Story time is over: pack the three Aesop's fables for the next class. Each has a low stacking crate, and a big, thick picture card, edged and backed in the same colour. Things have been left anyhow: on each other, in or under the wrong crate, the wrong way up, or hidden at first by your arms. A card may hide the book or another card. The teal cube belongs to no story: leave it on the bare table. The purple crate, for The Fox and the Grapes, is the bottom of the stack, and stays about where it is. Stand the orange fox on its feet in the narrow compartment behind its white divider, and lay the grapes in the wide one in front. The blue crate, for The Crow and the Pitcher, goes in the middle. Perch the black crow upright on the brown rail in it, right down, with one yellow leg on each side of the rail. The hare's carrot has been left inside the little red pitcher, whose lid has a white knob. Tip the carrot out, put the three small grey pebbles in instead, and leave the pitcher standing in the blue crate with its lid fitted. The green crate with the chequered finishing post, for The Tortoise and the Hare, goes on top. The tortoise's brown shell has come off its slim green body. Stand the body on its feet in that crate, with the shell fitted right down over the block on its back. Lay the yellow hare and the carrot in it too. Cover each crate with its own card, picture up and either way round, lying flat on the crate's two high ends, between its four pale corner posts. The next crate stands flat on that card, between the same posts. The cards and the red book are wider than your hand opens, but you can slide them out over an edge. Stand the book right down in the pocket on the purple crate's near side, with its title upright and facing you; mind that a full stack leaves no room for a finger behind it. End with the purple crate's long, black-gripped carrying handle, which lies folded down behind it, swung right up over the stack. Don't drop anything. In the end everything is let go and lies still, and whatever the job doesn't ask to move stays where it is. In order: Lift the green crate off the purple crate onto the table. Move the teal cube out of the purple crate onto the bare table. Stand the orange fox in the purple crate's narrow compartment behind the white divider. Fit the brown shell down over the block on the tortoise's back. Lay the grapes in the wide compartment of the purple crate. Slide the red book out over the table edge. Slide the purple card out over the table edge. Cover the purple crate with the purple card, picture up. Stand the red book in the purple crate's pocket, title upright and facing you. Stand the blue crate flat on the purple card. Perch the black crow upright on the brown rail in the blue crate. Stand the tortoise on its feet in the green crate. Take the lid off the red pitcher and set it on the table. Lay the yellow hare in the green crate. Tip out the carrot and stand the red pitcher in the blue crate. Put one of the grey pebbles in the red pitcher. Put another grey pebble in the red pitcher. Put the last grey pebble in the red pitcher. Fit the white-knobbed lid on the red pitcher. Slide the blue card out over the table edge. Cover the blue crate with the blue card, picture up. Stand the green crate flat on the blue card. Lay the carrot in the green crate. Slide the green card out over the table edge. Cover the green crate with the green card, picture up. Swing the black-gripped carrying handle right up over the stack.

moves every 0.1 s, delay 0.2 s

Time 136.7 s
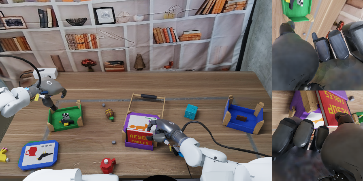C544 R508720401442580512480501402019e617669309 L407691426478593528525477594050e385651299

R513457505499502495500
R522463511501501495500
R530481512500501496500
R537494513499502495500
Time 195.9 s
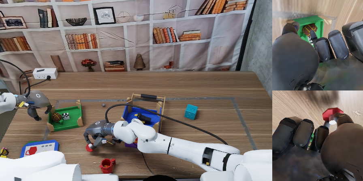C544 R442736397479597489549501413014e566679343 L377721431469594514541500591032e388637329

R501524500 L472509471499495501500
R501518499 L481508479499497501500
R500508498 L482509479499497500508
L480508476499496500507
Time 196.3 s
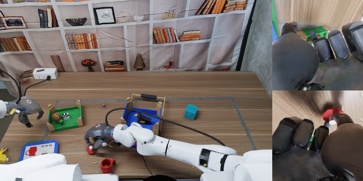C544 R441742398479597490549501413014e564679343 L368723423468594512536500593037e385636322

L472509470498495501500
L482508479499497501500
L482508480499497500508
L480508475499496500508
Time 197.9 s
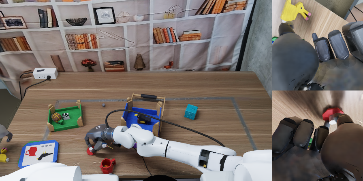C544 R441743397479597490548501413014e564680342 L340730394467594506517500599054e381634307

L495504492e500505494
L496504492499499500500e501506494
L497503493
L496504492499498500500
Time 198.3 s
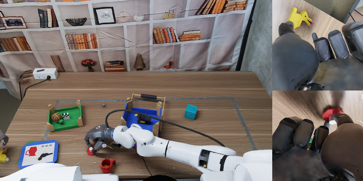C544 R441743397479597490548501413014e564680342 L337730391466594505516500599054e381635306

L497504494
L498502496
L500501498
L500501498
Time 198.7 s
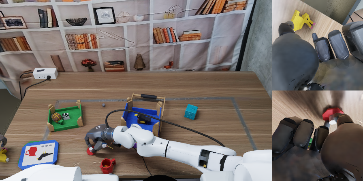C544 R441743397479597490548501413014e564680342 L336731389466594504514501599054e381636305

hold
hold
hold
hold
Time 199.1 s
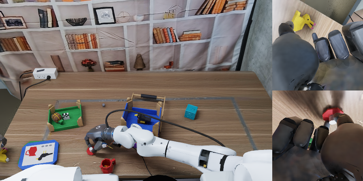C544 R441743397479597490548501413014e564680342 L337731389466594504514501599054e381636305

hold
R500500500500501500514
R501500500500501500514
R500499500500500500507
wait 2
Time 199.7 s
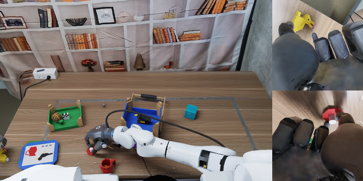C544 R441743397479597490548501412023e564680342 L337731389466594504514501599054e381636305

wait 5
L500503500
L500506500
L501508501
L501508501501501499500
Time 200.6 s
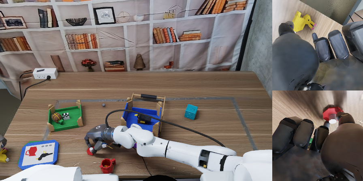C544 R441743397479597490548501412023e564680342 L336732389466594504514501599054e381636305

L501508501
L502506501
L502506502
L501508501
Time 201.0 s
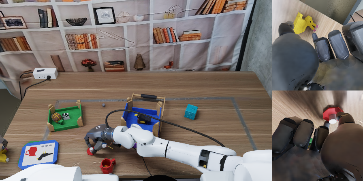C544 R441743397479597490548501412023e564680342 L336735389466594505515501599054e382639307

L502508501
L501508501
L501508501e504512503
L501507501e504511502
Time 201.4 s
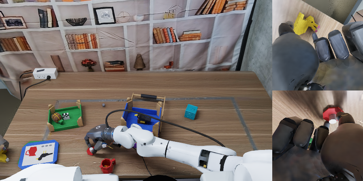C544 R441743397479597490548501412023e564680342 L336738389466594505515501599054e382641308

L503505503
L501507500
L502508500
L501508501
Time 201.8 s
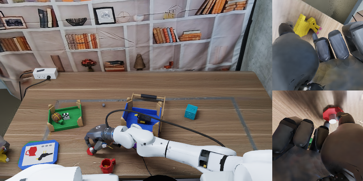C544 R441743397479597490548501412023e564680342 L336741389466594505515501599054e384644310

L501508501
L501506502
L502503502500500500460
L501501501500500500460
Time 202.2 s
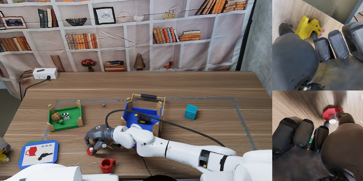C544 R441743397479597490548501412023e564680342 L336744389466594505515501599042e385646311

L501501500500501500479
L501501500500500500483
L501501501500500500483
L501501499500501500483
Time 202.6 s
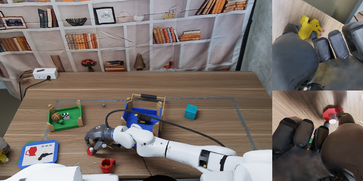C544 R441743397479597490548501412023e564680342 L337744389466594505515500599027e385646312

hold
hold
hold
hold
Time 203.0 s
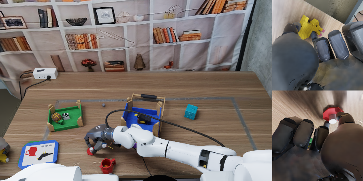C544 R441743397480597490548501412023e564679342 L337743389466594505515500599027e384644310

R500494500 L500486500500499500490
R500487500 L500471501
R499488501 L497475497
R501476499500500501500 L504471500499497500490
R505463496498500501500 L511461505500494499490
R510465488495499504521 L517468511499496501490
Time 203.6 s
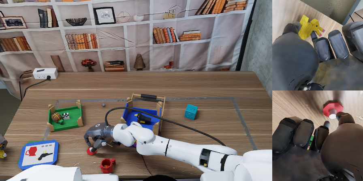C544 R442738397480597489548500412023e566679343 L338733391468595504511499599027e382639305

R517477480492498506521 L525490510497497501490
R523490475489498505510 L532497514498497500490
R523493474489498505521 L531496518500497500490
R522494475490498506520 L532498520500497499490
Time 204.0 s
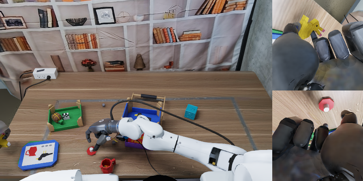C544 R450727389474594476550492414048e576679341 L347723399467594502502499600027e380633298

R523496474489498506509 L532499521500497499490e502522494
R514499484493499503500 L521498515e502525494
R514499485494499503508 L523491523503498498490
R517496477491498505508 L525490526502496499490
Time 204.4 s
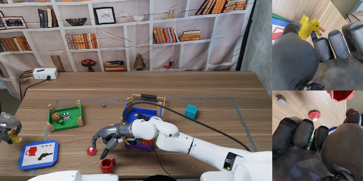C544 R457726382470589465553485416062e585680336 L356725404468595499499501600027e381636296

R524498474489498505500 L533493528502497499490e506524503
R514500485494499503500 L522496517e506524501
R505501495 L523492521503498498490
R499500498 L524490525503496499490
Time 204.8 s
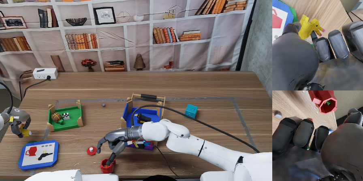C544 R464724374466582454556479420069e591679333 L365723412468595498493500600027e383645297

L532493528502496499490
L522496517e507516508
L522494518502499499490e507516510
L525494523501497499490
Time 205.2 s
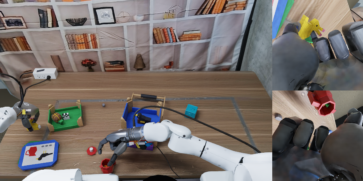C544 R464724374466582454556479420069e592679332 L373722419469595497489499599027e385651300

L532493528502497499490
L522493519
L522494518501498499490
L524495521500496500490
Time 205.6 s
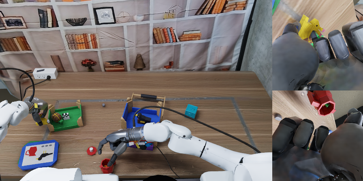C544 R464724374466582454556479420069e592680332 L382721427470595497485498599027e388656305

L534494526502497499490
L522493518
L521495517501498499490
L523496521501496500490
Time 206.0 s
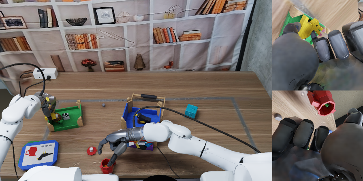C544 R464724374466582454556479420069e592680332 L391721434471596496481498598027e392661311

L533495526501496499490
L522495518
L521496518502498499490
L520501520501496499490
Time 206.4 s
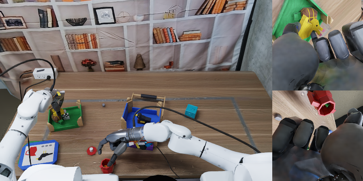C544 R464724374466582454556479420069e592680332 L399720442471596495475498597027e398665319

L527503520500497498490
L520500517501497499490
L511505511
L505511505500498500490
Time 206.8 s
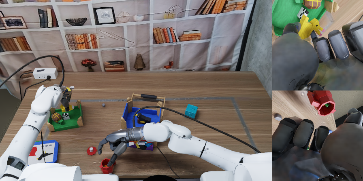C544 R464724374466582454556479420069e592680332 L407721449473596494471498596027e403667324

L502513502
L502510502501498500490
L501508502
L501509501
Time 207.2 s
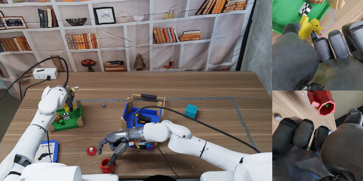C544 R464724374466582454556479420069e592680332 L408725450473596494468497595027e405669326

L501509500499499500490
L500508501
L501506502500498499490
L500503502
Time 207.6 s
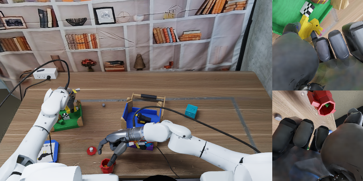C544 R464724374466582454556479420069e592680332 L409729450473596493467498594027e406670326

L500500501
L499499501
L498498501
L498498501
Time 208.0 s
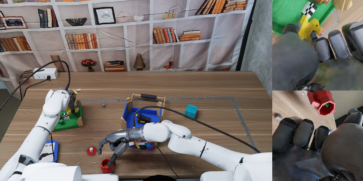C544 R464724374466582454556479420069e592680332 L409730450474596493466498594027e407670327

L498498501
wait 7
L501502500499500501490
L501503501497500502490
L502506500
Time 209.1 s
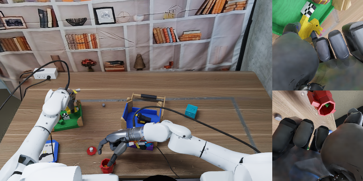C544 R464724374466582454556479420069e592680332 L408729451473596493466498594027e407670327

L503507501
L503508500
L503508499
L503509499
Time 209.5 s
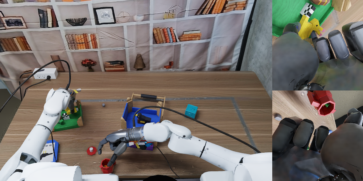C544 R464724374466582454556479420069e592680332 L408731451472596491466499594027e408670328

L503508499
L503510498
L502510499
L502510498
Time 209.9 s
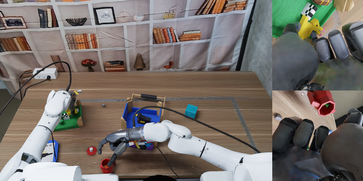C544 R464724374466582454556479420069e592680332 L408733451472596491466499594027e409670329

L503510498
L503510498
L503510498
L503510498
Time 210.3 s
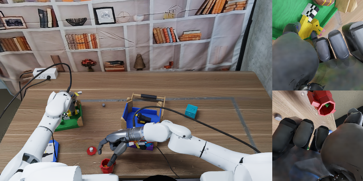C544 R464724374466582454556479420069e592680332 L408736451472596491466499594027e409671329

L503511498
L502509498
L502510498
L503510498
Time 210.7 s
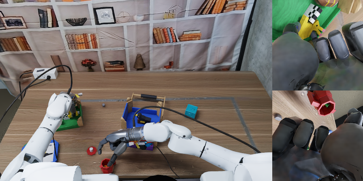C544 R464724374466582454556479420069e592680332 L408738451472596491466499594027e410671329

L503510498
L503508498
L502507498
L503506498
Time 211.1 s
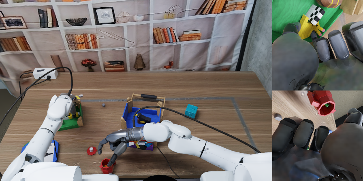C544 R464724374466582454556479420069e592680332 L408741451472596491466499594027e411672329

L502507498
L503506498
L502505498
L503503498
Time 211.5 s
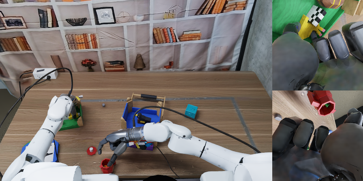C544 R464724374466582454556479420069e592680332 L408742451472596491466499594027e411672329

L503503498
L503503498
L503503499
L502503499
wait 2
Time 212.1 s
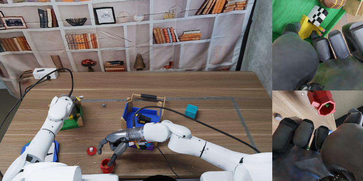C544 R464724374466582454556479420069e592680332 L409742451472596490466500594027e411672329

hold
L500500500500500500515
L500500500500500500515
L500500500500500500510
hold
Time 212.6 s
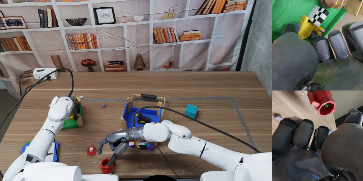C544 R464724374466582454556479420069e592680332 L409742451472596490466500594036e411672329

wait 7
R500503500
R500506500
R500508499500499500500
R500508499
